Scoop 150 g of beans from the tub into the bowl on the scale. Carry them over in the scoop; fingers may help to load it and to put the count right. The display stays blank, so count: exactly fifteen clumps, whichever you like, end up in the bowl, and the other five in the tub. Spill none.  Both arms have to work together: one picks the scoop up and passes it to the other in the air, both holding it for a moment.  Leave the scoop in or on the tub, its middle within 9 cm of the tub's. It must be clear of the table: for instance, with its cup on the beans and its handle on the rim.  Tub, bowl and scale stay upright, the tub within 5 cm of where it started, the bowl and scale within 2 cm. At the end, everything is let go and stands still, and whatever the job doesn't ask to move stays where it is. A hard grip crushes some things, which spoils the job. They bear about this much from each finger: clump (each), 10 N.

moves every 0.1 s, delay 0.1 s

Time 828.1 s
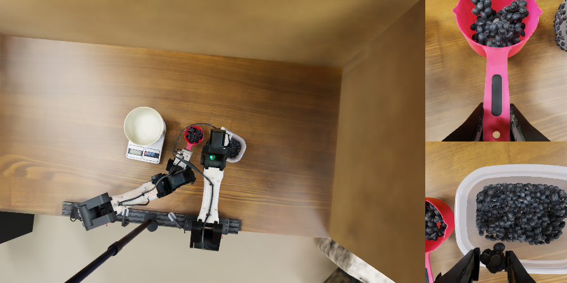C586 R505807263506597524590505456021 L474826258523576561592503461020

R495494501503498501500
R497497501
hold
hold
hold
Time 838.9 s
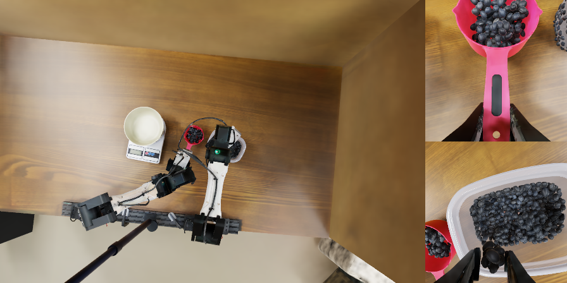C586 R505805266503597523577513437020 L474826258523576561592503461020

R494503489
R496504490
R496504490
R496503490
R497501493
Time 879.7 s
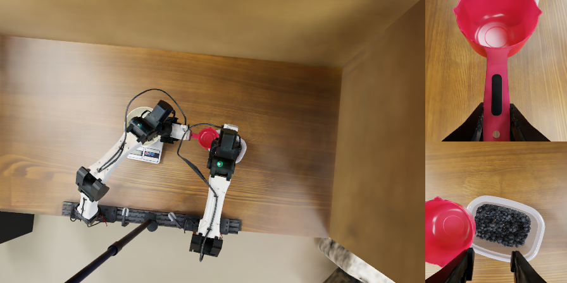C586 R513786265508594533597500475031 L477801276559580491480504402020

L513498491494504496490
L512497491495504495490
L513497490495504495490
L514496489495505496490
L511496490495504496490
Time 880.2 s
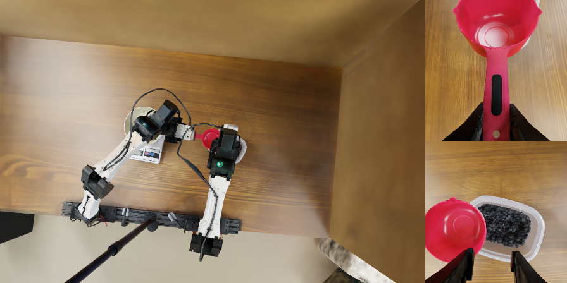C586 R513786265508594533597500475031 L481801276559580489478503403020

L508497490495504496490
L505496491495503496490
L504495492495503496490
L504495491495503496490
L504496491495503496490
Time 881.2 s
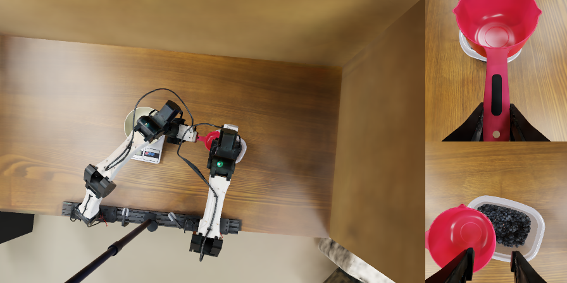C586 R513786265508594533597500475031 L483800274562577484475500403020

L499502500
L498502500
L498502500
hold
hold
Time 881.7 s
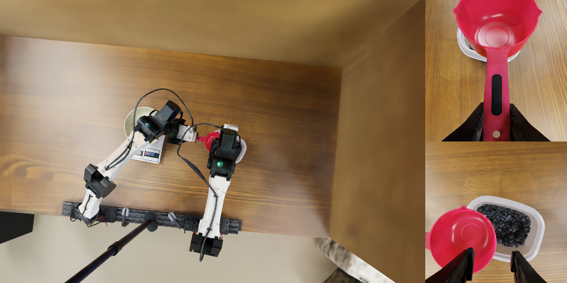C586 R513786265508594533597500475031 L483801273561577483475499403020

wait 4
R500508499497501501500
R500516499494501501500
R500523498491501502500
R500524497491502502500
R500517496493502501500
R500515495494502501500
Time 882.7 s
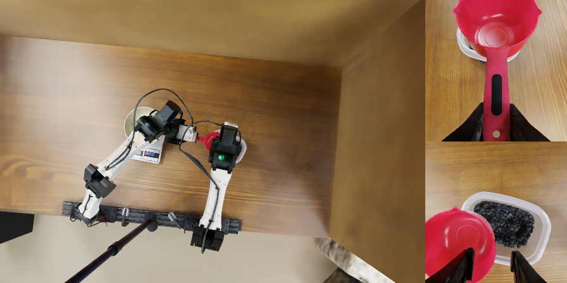C586 R513793266507596526597500475031 L483801273561577483475499403020

R500514495494502501500
R500515494494502501500
R500514494494502501500
R500513493494502501500
R500514493494502501500
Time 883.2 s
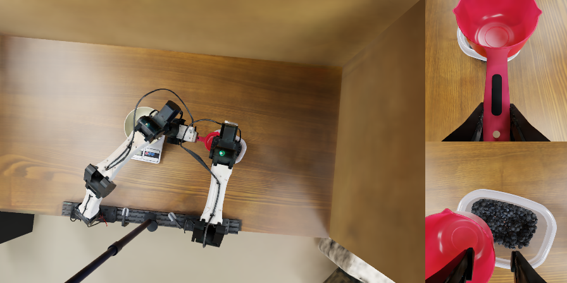C586 R513796266506597522597500475031 L483801273561577484475499403020

R500514494494502501500
R500512494495502501500
R500510494495502501500
R499507493496502500500
R499505494497502500500
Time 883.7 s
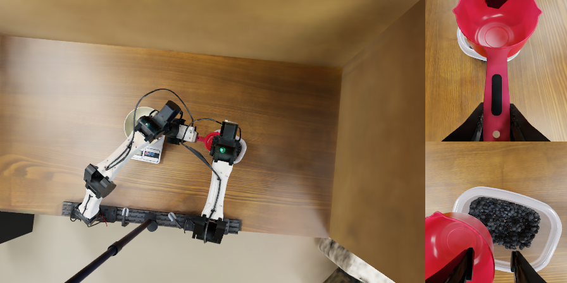C586 R513799266505598518597500475031 L483801273561577484475499403020

R500504494497502500500
R500504494497502500468
R500504494497502500468
R500504495498502500491
R501504495498502500495
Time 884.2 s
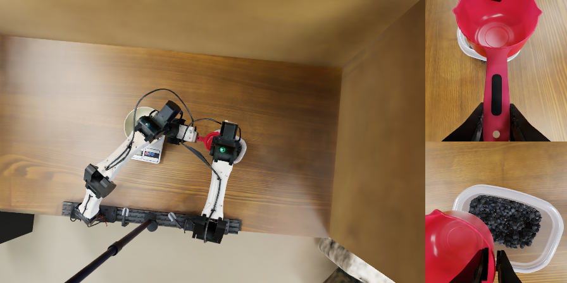C586 R513799265505598518597500475006 L483801273561577484475499403020

R501504496498502500495
R501503496498502499495 L500497500
R501502497 L500498500
R502502498 L500497500
R502501499 L500497501
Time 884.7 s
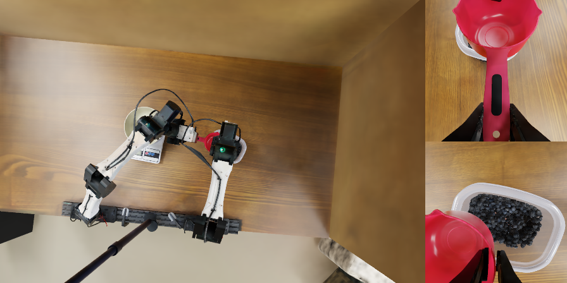C586 R513800265504598517597500474006 L483802273561577483475499403020

R502501499 L500497501
R502501499 L501497501
R502501499 L501497501
R502501499 L501497501
R502501499 L501497501
R502501499 L501497501
R502501499 L501497501
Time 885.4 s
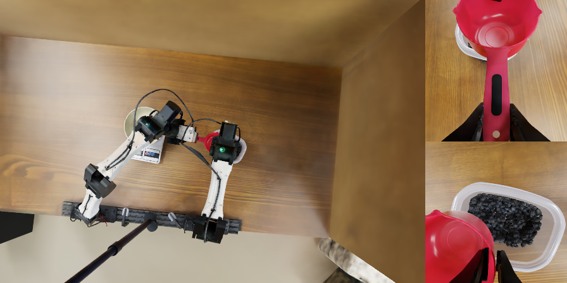C586 R512800265505598517596500473006 L483802273561578483474499403020

R502501499 L500497501
R502501500 L500497501
L501497501
L501497500500500500531
L501497500500500500531
L501497501500500499523
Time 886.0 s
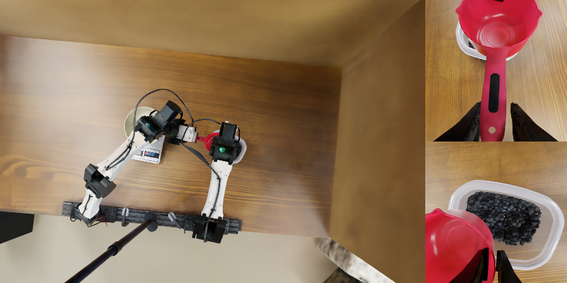C586 R514802263509599512595495470006 L483800274562577484475501403049

R495494505504496503495 L499504500
R493493506504496504495 L499511498498500502500
R492493506504496504495 L500512498497501502500
R493493506504496504495 L500511498497501502500
R495493505504497503495 L496503500499500501500
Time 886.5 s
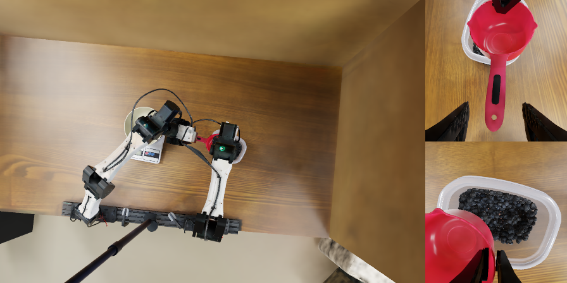C586 R513802263507599512596496471006 L483798273562577485475501403050

R497493504504498501495 L493496502500499500500
R499493504503499500495 L489489501501499499500
R501494502 L486482501502498498500
R501496501 L479472503503497497500
R501497501 L474465507504495496500
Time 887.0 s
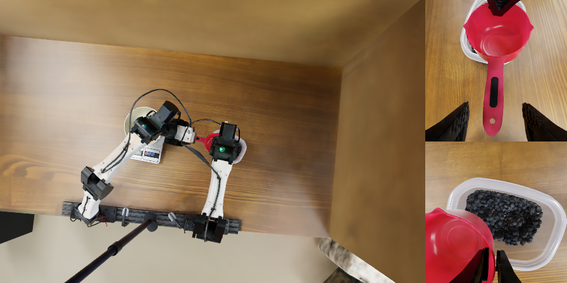C586 R513801264506599515596499473006 L481794273563576486476503403050

R512498499502504500495 L469463509505494496500
R523499495502508500495 L467465508504494496500
R521500495501507500495 L476478505503496498500
R523503492500508500495 L486491502
R526505491500509500495 L493503499
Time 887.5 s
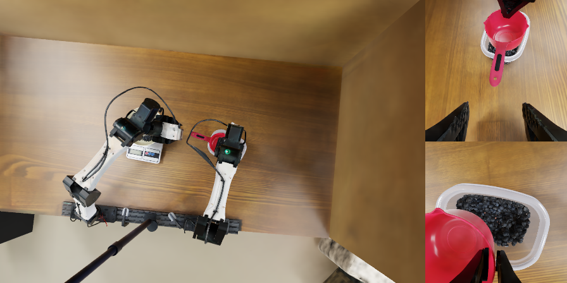C586 R518800263507598517594500467006 L473780277568573496483511402050

R528512490500510501495 L494507499
R523520489499509501495 L494506499
R511529489498505502495 L494506499
R503534490497503502495 L495504500
R499534491496501502495 L496501501
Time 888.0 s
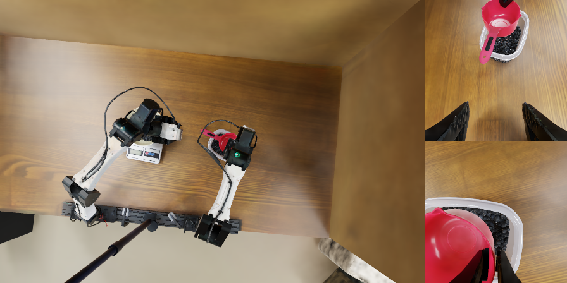C586 R527804263509597521591500458006 L472782276567574495483509402050

R499532490495501502495 L497499501
R499530490495501502495 L498498500
R499529490495501502495 L499498499
R499525490494501502495 L500498499
R499521491494501502495
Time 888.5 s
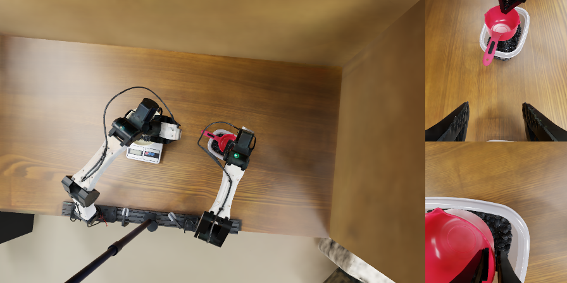C586 R527810263509597522591501458006 L471782277567574495483509402050

R500519492494501502519
R500519492494501502519
R500518492495502502513
R500518492495502502500
R500515491495501502500
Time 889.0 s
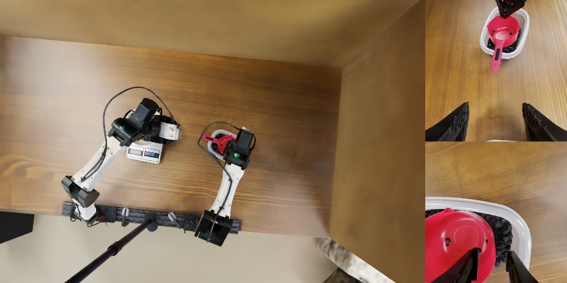C586 R526812262508598520591501458023 L471782277567574495483509402050

R500510494497501501500
R500498497500501500500
R500489499503500498500
R500482500506500498500
R500475500508500497500
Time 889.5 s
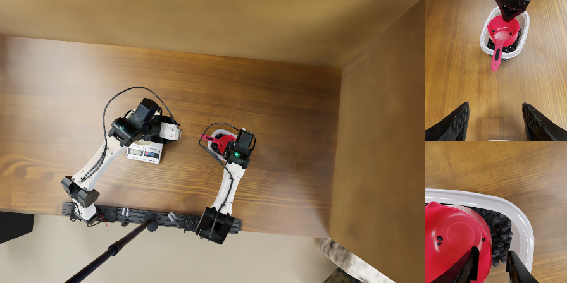C586 R526814260508598517590501457023 L471782277567574495483509402050

R500464501511500495500
R501457501513500494500
R500455501514500494500
R500459500513500495500
R499466499511500496500
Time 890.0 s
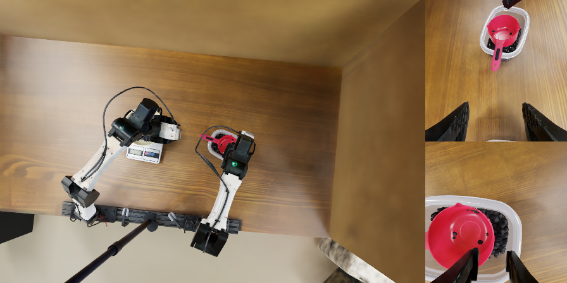C586 R527800261514594532590501457023 L471782277567574495483509402050

R499477499507500497500
R499480499506500498500
R499481499506500498500
R499479499507500497500
R500479499507500497500
